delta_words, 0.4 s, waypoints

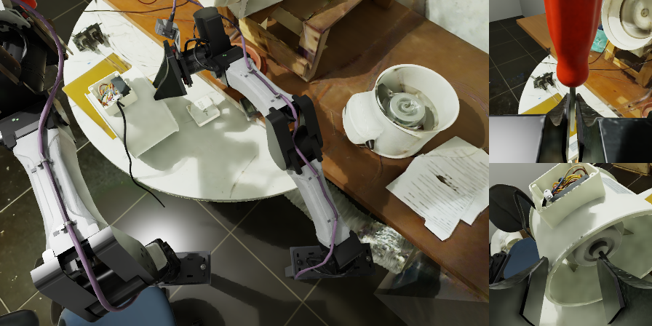R -217 608 456, -93 8 -35, -29 40 87, 56. L -367 402 446, -14 -4 99, 99 -6 14, 5. Camera 798, 0 92 38, 100 0 0

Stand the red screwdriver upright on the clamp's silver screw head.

R right 1 up 27 away 13 tipaway 4 cw 2 tipleft 2 close 1 L right 9 up 38 away 5 tipaway 6 cw 29 tipleft 1 close 5
